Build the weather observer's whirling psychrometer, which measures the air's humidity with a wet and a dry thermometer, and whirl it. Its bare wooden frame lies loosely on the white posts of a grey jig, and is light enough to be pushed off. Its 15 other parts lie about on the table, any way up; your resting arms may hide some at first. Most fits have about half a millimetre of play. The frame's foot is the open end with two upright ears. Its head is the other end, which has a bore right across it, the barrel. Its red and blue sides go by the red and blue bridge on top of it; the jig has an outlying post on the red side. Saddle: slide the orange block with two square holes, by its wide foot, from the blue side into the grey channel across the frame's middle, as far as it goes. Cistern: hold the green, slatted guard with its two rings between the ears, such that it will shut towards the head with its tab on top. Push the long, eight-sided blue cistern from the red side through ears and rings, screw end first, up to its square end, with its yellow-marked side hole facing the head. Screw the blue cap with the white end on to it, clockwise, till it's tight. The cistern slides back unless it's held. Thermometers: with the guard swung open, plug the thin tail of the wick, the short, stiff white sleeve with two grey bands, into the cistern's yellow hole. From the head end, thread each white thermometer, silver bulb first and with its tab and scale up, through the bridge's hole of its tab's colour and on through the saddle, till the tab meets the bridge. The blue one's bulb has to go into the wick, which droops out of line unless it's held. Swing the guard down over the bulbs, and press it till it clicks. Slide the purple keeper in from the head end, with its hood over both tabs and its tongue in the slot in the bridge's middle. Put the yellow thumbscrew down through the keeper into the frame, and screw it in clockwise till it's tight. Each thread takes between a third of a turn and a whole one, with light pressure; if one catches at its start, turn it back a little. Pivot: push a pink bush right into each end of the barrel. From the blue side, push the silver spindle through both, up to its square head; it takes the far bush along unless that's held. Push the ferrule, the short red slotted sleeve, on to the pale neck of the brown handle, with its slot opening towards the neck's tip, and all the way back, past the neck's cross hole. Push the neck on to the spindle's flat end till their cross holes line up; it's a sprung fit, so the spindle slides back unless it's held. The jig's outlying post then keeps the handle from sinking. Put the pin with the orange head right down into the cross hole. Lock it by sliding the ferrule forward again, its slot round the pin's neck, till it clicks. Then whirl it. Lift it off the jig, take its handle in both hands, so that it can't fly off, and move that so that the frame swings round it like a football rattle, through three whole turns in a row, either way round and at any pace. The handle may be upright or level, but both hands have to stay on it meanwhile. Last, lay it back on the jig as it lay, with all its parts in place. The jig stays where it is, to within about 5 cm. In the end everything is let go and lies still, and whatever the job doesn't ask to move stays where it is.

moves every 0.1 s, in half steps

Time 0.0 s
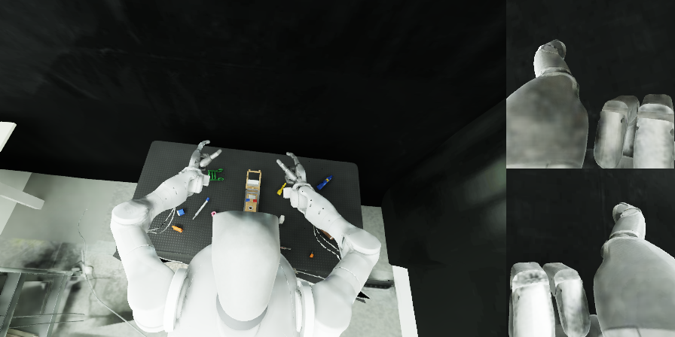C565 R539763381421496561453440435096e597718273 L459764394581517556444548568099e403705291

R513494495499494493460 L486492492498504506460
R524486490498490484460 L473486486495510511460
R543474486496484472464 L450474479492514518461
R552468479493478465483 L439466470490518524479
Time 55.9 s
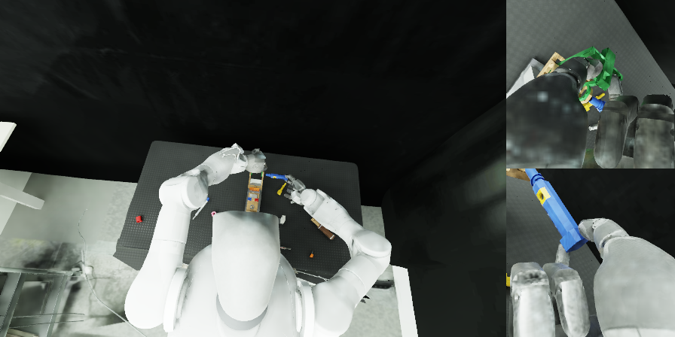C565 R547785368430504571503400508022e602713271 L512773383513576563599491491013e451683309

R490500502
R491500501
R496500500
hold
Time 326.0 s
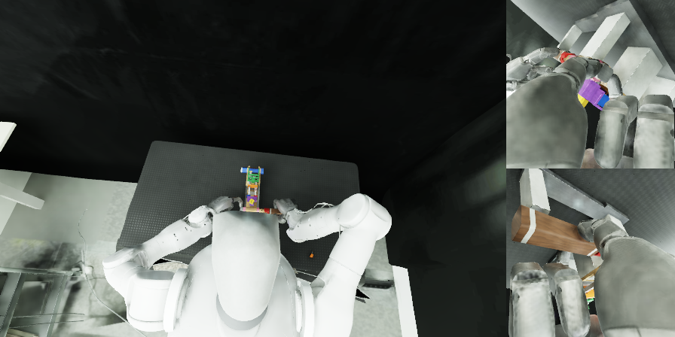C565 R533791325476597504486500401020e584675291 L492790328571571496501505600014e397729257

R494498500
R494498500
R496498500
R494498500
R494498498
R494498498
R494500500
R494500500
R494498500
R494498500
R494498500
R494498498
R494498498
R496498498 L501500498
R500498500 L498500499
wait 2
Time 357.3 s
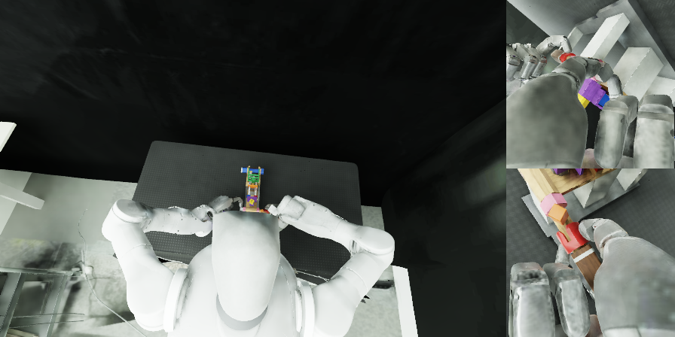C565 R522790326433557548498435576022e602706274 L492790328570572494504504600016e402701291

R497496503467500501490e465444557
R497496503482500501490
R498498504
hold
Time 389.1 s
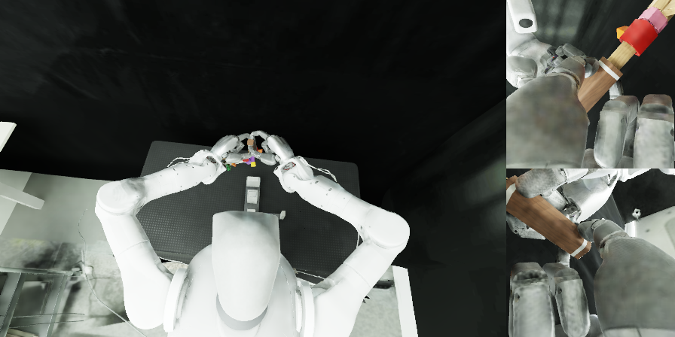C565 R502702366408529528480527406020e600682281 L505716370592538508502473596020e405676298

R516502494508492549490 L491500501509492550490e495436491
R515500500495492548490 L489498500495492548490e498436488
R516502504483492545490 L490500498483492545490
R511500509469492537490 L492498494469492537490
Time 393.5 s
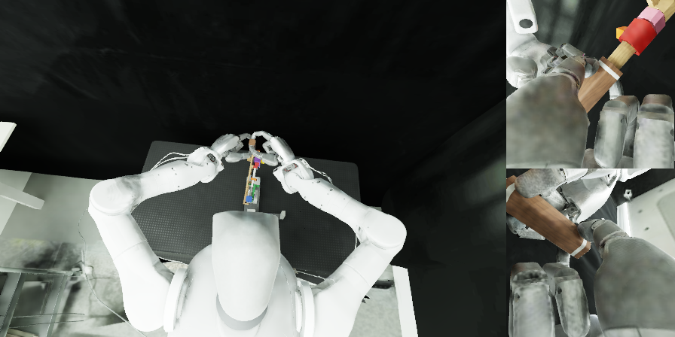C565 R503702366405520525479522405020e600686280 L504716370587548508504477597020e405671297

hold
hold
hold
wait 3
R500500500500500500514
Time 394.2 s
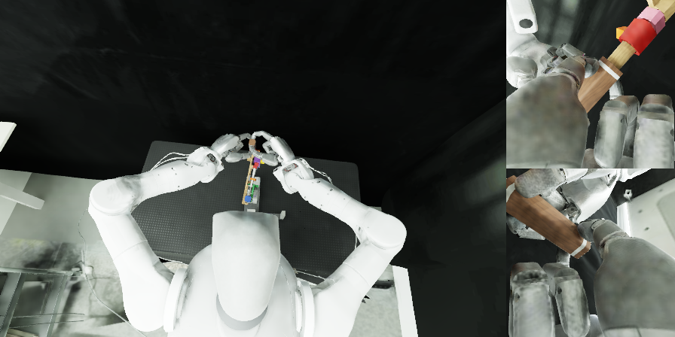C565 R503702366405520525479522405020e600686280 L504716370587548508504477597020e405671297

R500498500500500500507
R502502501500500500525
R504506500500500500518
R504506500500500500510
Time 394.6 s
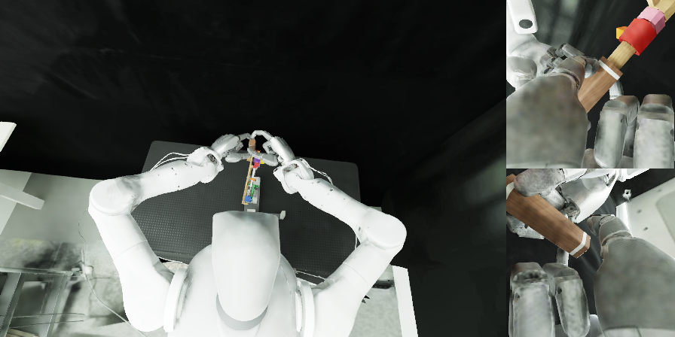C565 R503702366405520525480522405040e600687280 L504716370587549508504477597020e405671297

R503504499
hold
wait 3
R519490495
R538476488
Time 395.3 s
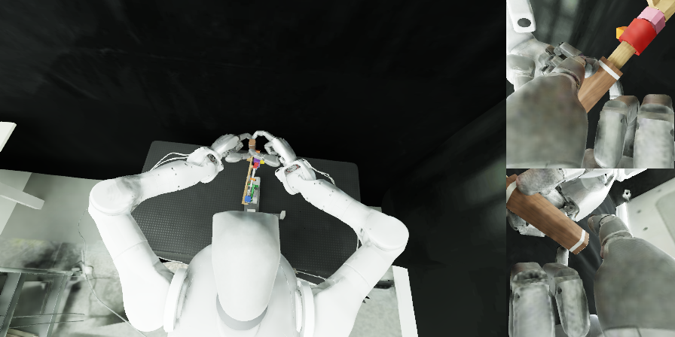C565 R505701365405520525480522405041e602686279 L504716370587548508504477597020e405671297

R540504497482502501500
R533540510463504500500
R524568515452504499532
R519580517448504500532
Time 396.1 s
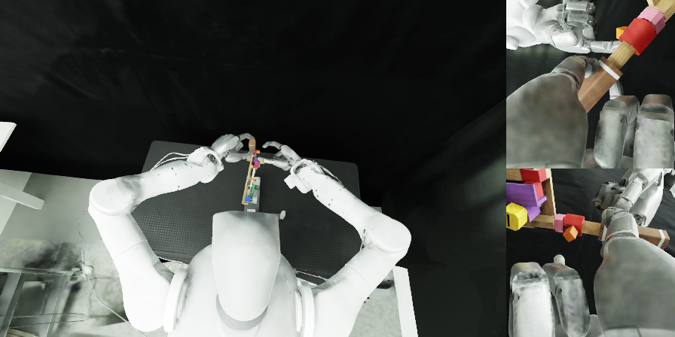C565 R516728367405531510476454414072e603688277 L504716370587548508504477597020e405671297

R518570488440502507500
R520564483440502509500
R522552479438502513500
R521542476435502516500
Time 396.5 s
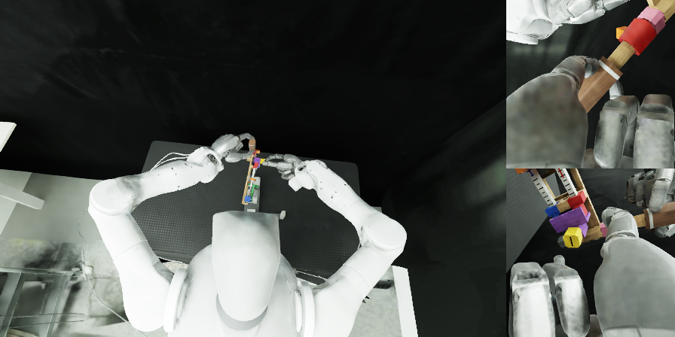C565 R520741363403524498481418446072e602690279 L504716370587548508504477597020e405671297

R512524477437502521500
R503508477442502525500e484488517
R480504485468500515500e480476522
R460500496495498502500
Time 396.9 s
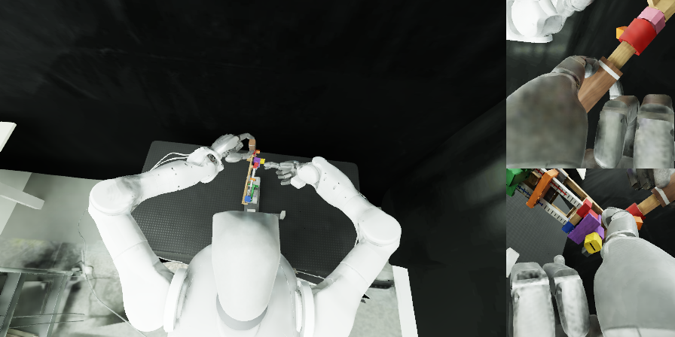C565 R519743360401511493492404475072e599688282 L504716370587548508504477597020e405671297

R472500499
R494500500
hold
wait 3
R491500501
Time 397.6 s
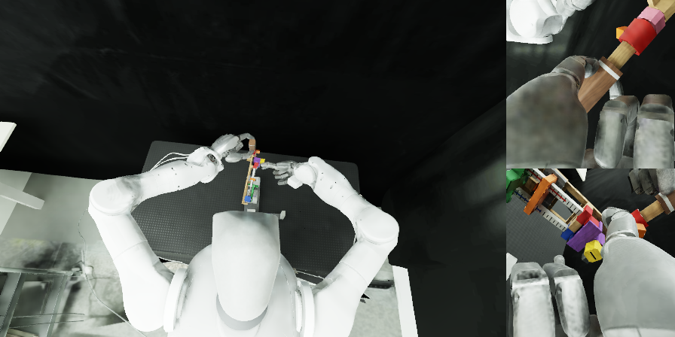C565 R516743360401511493492404474072e597688283 L504716370587548508504477597020e405671297

R484502497497502501500
R480504496497502503500
R481506499e486484512
R477504499e480478516
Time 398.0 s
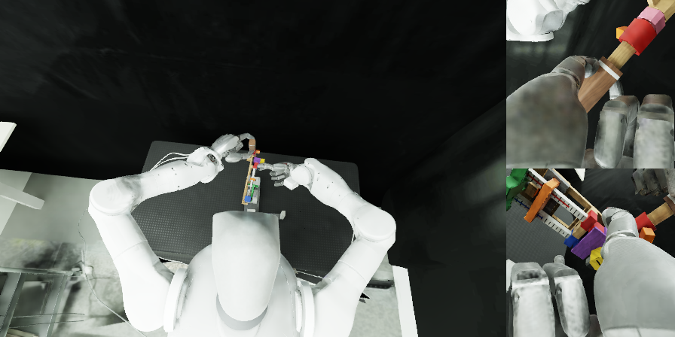C565 R512744359401509494493403476072e596687284 L504716370587548508504477597020e405671297

R470498498
R470502498
R470502498
R481502499
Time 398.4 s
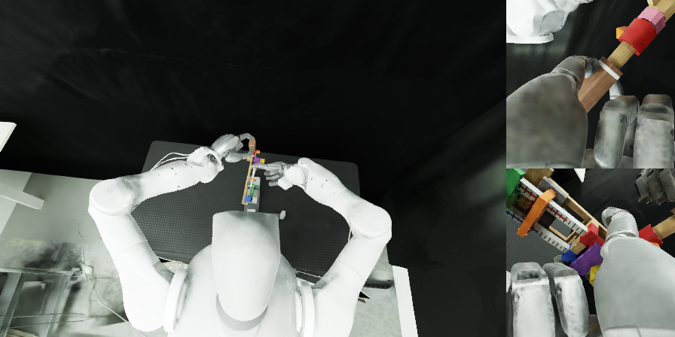C565 R507744359401509494493403476072e593686286 L504716370587548508504477597020e405671297

R494500498e491488505
R500500500e494488504
hold
hold
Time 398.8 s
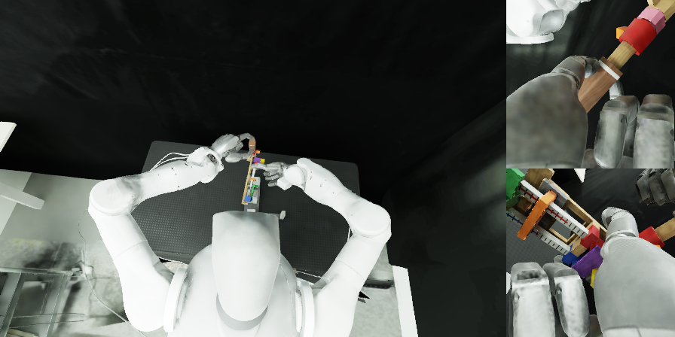C565 R506745359401509494493403476072e592685287 L504716370587548508504477597020e405671297

R501500503499500502483
R502502505499500502483
R500502504500500500488
R501500503
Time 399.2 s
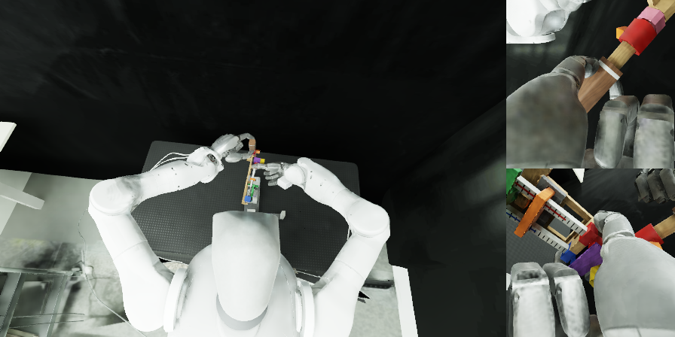C565 R507745360401508494493403476053e592685287 L504716370587548508504477597020e405671297

R502500501500500500460e491486505
R500500500500500500460e491486505
R500500500500498500460
R500500500500498500460
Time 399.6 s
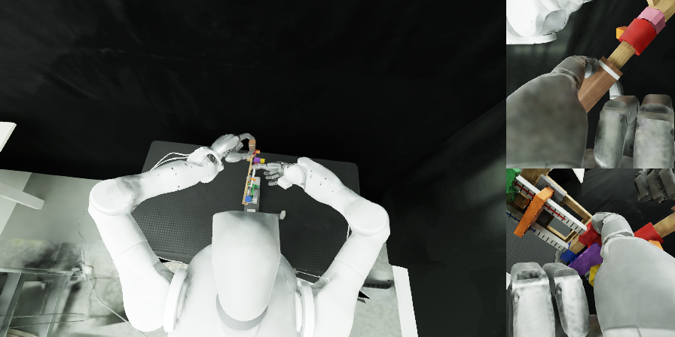C565 R507745360401508493494403476050e591684288 L504716370587548508504477597020e405671297

R500500500500500500460
hold
hold
hold
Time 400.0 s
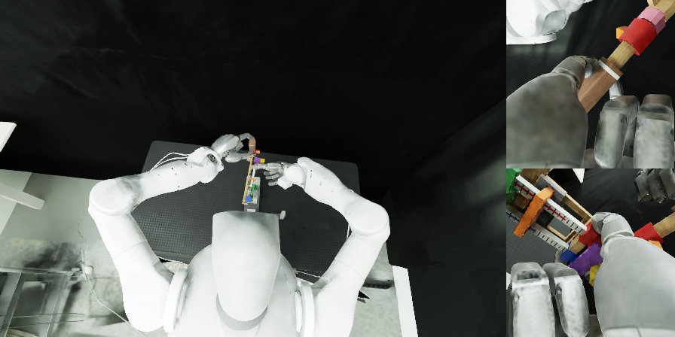C565 R507745360401508493494403476050e591683288 L504716370587548508504477597020e405671297

hold
L500500500500500500514
L500500500500500500506
L498502499500500500524
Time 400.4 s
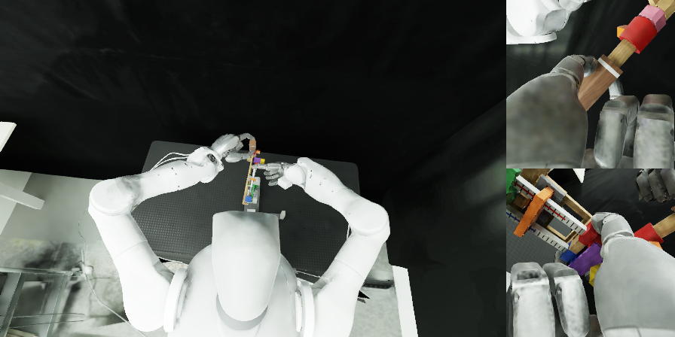C565 R507745360401508493493403476050e591683288 L504716370587548508504477597027e405671297

L496504500500500500518
L494506500500500500510
L494504498
hold
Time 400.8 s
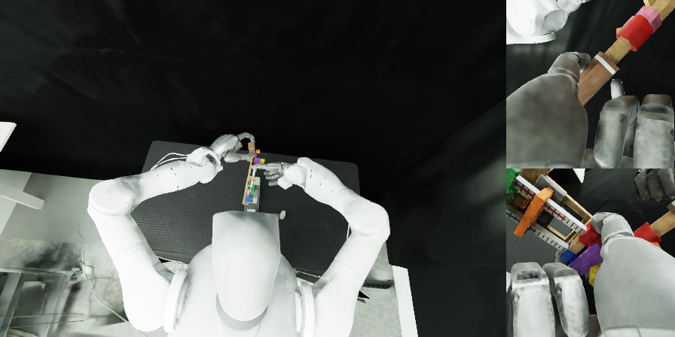C565 R507745360401508493493403476050e591683288 L503716370587548509503477597039e404671297

hold
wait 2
R519488501
R538476503
R553472503510492498490
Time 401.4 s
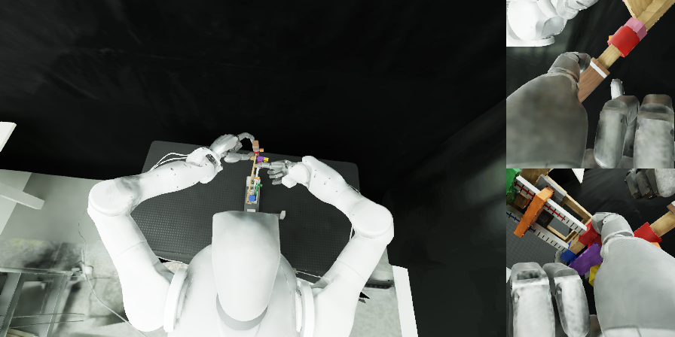C565 R512742360401509492494403475050e593682286 L503716370587548509503477597039e404671297

R559472499519480495490
R535488493534466491490e495478502
R507506488547454487490e476484516
R491512485547448485490
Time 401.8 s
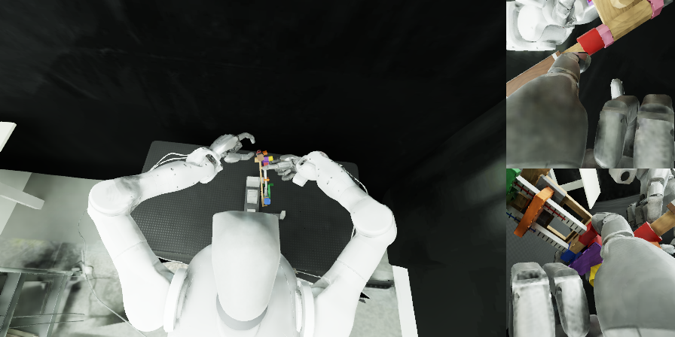C565 R518740358406519472497413452050e592679286 L503716370587548509503477597040e404671297

R488516486547450485490
R487518486549450486490
R487518486549450488490
R487518486547450487490
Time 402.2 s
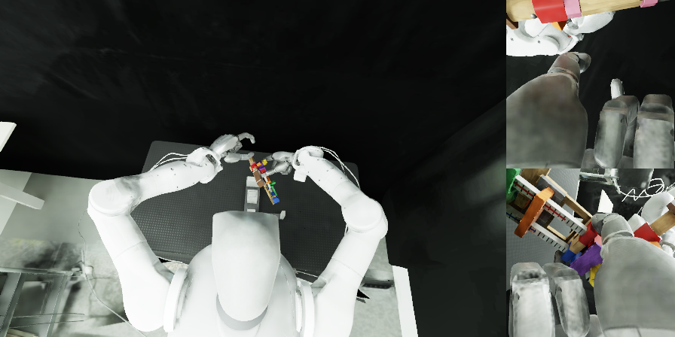C565 R516744355428546449516439422050e586679291 L503716370587548509503477597040e404671297

R487518484547450487490
R487518486549450488490
R487518486549450486490
R487516486549450486490
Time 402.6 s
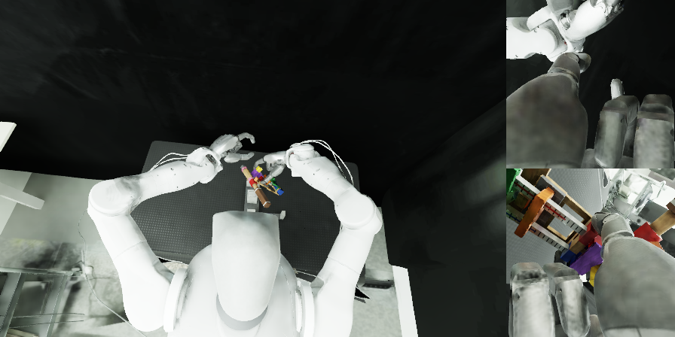C565 R513749351454572448542466416050e581677293 L503716370587548509503477597040e404671297

R486516487549448488490e490496504
R487516486549448488490e495496502
R487518484549450488490
R488516486549450486490
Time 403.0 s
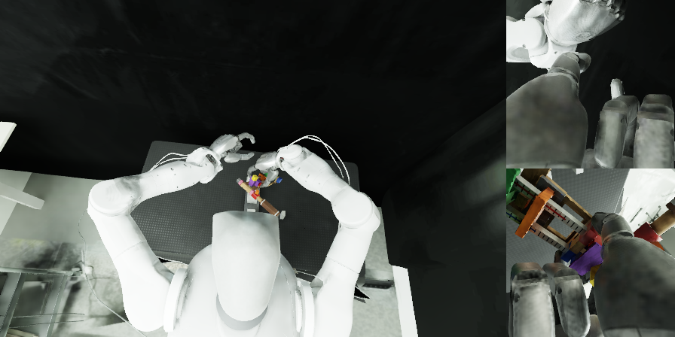C565 R511753349480592466571490430050e579674293 L503716370587548509503477597040e404671297

R486516487549450486490
R486516487549450488490
R488516486549450488490
R488520486549450488490
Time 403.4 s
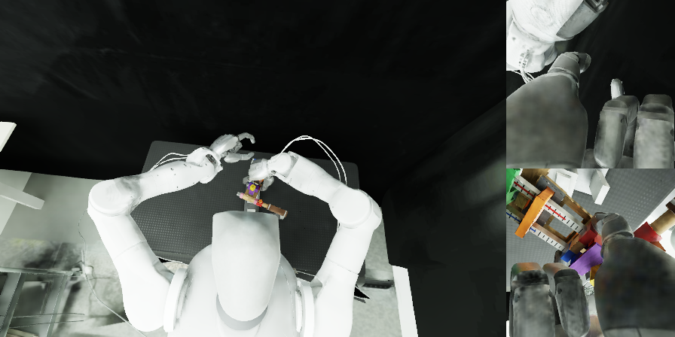C565 R508757346497600498592502461050e576669293 L503716370587548509503477597040e404671297

R487524486549450488490
R488554488541458489490
R491584492532466492490
R495592491515482495490
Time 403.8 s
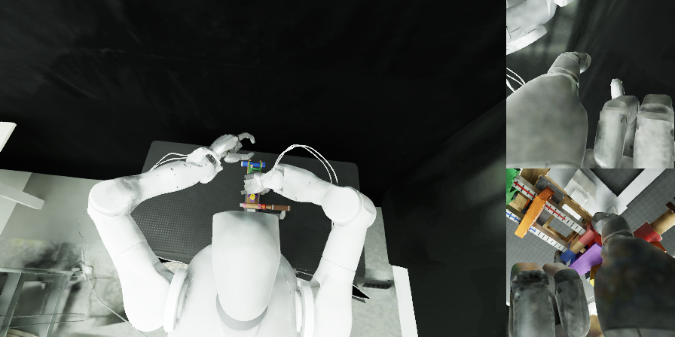C565 R506770344501597525599502488050e572670295 L503716370587548509503477597040e404671297

R495588496e468544519
R498562499e475532513
R497536497
R500514500
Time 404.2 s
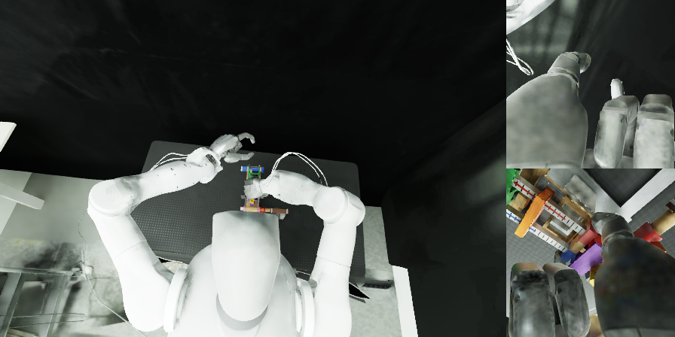C565 R506781344501597525599502489050e568676298 L503716370587548509503477597040e404671297

hold
hold
hold
L481490499
L460478496
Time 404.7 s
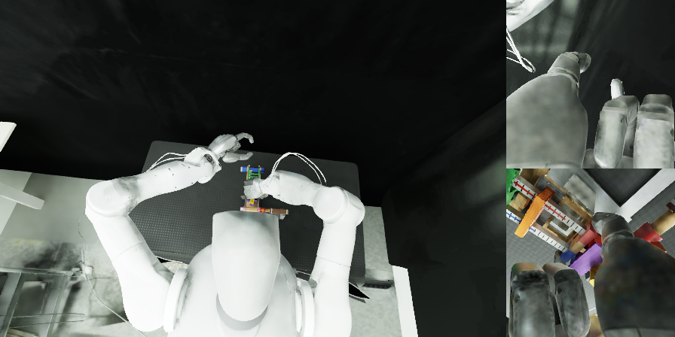C565 R506781343501597525599502489050e568677298 L500715370587548508504477597040e403671296

L462524493500498506479
L474574489500496515479
L488610486500496520491
L501624487500496520500
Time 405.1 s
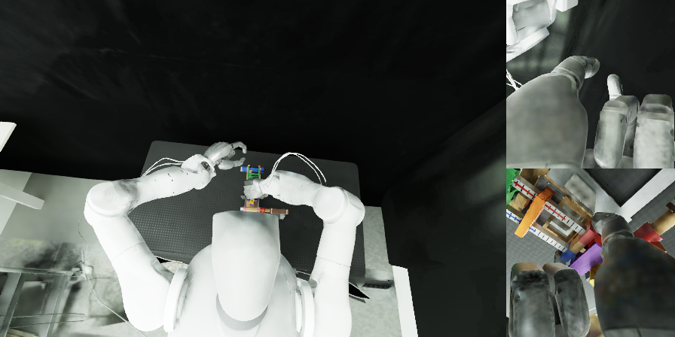C565 R506781343501597525599502489050e568677298 L496732367581558511504476597018e403674296

L504632486500496522500
L504634486500496522500
L506634485500494522500
L506632485500494522500
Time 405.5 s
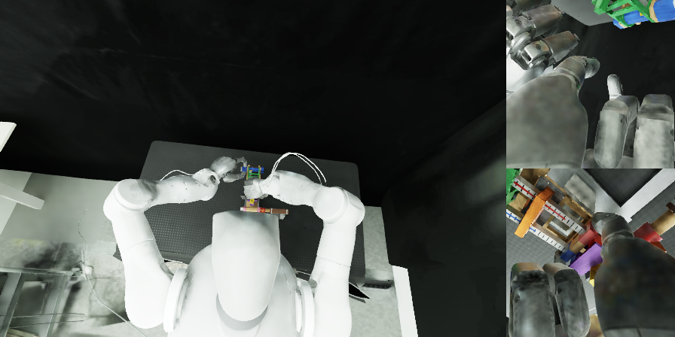C565 R506781343501597525599502489050e568677298 L496760365570570514504477597018e411682301

L505608487499496517500
L505586489499498513500
L504544495500500506500
L503512497e497514497
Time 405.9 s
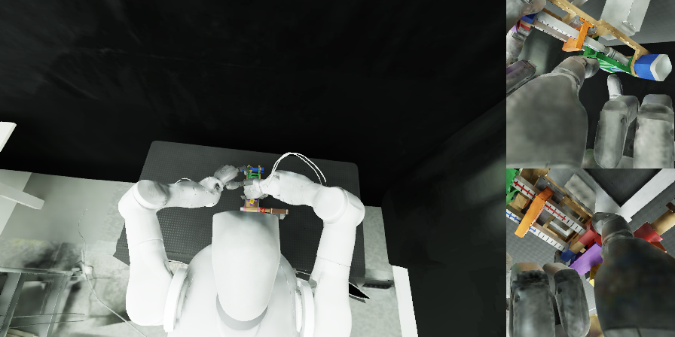C565 R506781343501597525599502489050e568677298 L497774363565575514505478597018e418689304

Le493508497
L496502500
hold
hold
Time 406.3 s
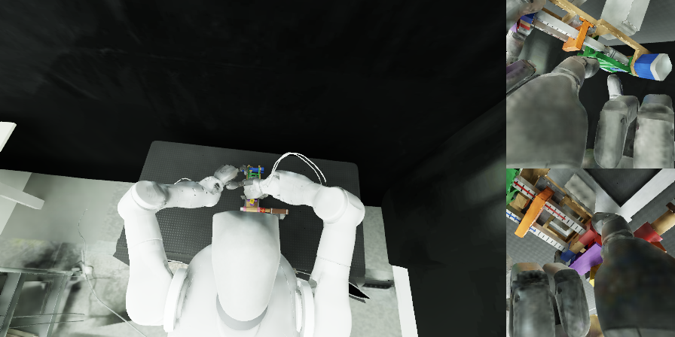C565 R506781343501597525599502489050e568677298 L497774363564575514505478597018e417690303

hold
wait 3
R500506500
R500510500
R498512499
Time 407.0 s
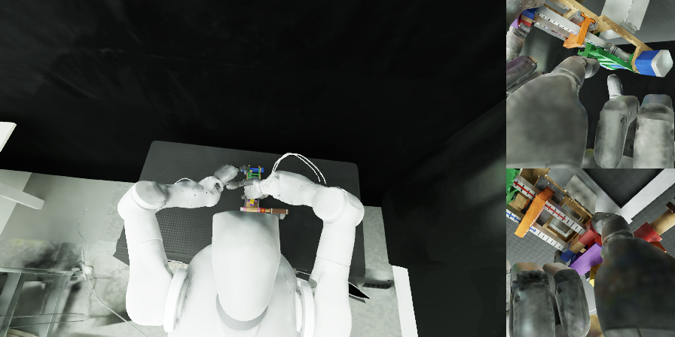C565 R506783344501597525599502489050e567678298 L497774363564575514504478597018e417690303

R498512499
R498514499
R500514500
R500508500
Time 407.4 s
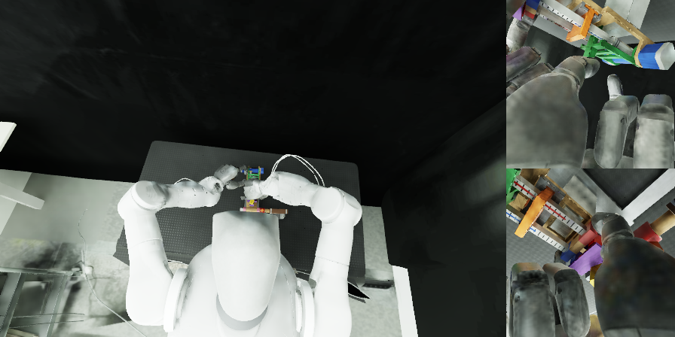C565 R506785344501597525599502489050e567680298 L497774363564575514504478597018e417690303

hold
hold
hold
R500500500500502500514
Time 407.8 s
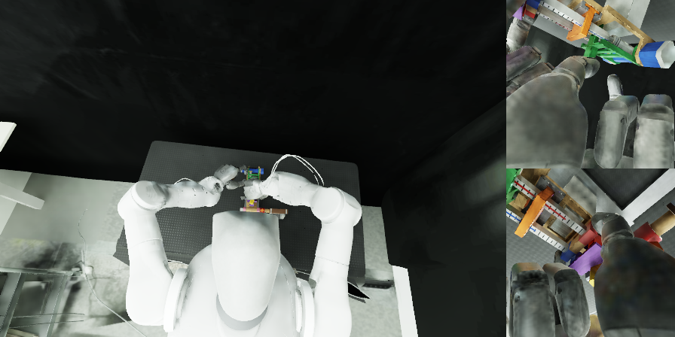C565 R506785344501597525599502489050e567680298 L497774363564575514504478597018e417690303

R500500500500500500506
R500500504500500500525
R502500505500500500519
R501500503500500500510
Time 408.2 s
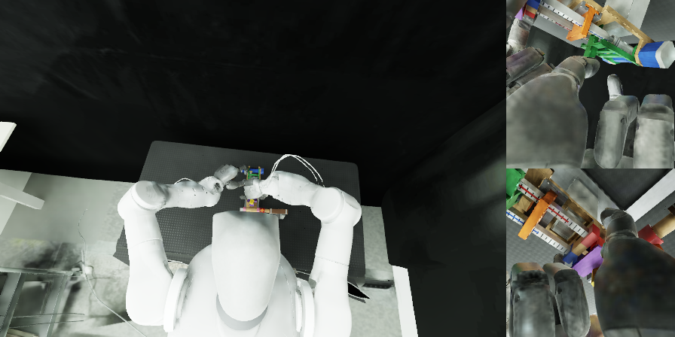C565 R506785345501597526599502489069e567679298 L497774363564575514504478597019e417689303

hold
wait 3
R500478494 L485482500
R498454488 L468466499
R527428492 L441440501
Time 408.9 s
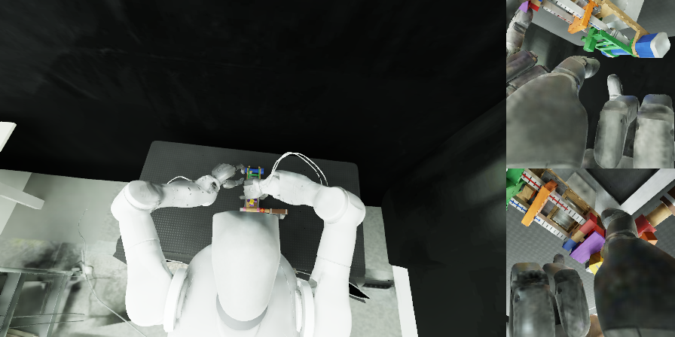C565 R507779343501597525599502490070e569675297 L492769363564575514504478597019e412685301

R553412492 L423420498
R562418498 L425422503
R557432498 L436432501e435464453
R532464501 L465464500e462486471
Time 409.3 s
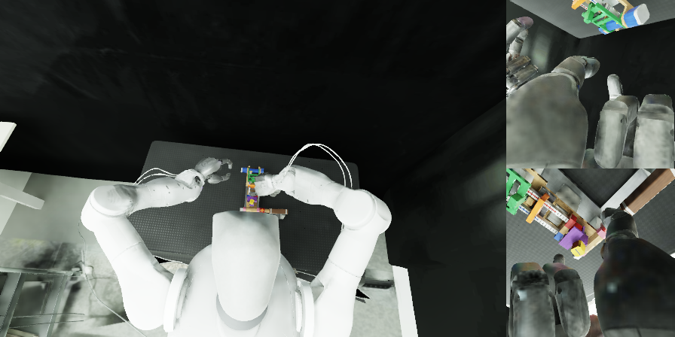C565 R518764342501597526599502489070e579663291 L478755362564575514504478597019e399676294

R507490503e500488496 L488490502
Re493494501
hold
hold
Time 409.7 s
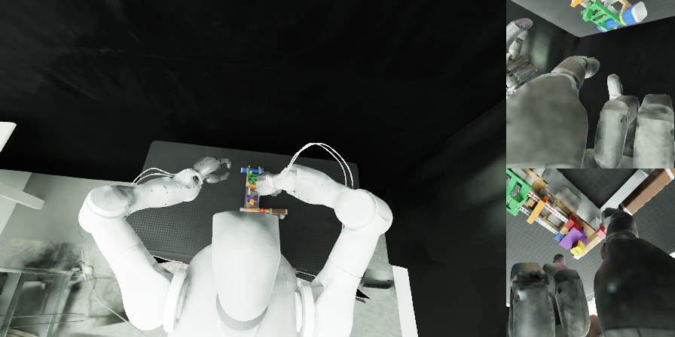C565 R518763342501597526599502489070e578662290 L477754362564575514504478597019e398676293

hold
hold
hold
hold
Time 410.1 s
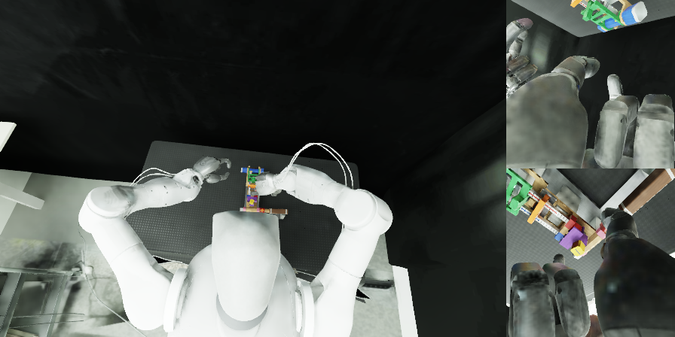C565 R518763342501597526599502489070e578662290 L477754362564575514504478597019e398676293

hold
hold
hold
hold
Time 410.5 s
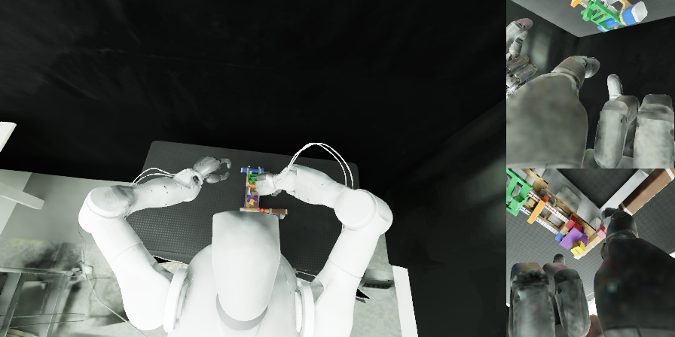C565 R518763342501597526599502489070e578662290 L477754362564575514504478597019e398676293

hold
hold
hold
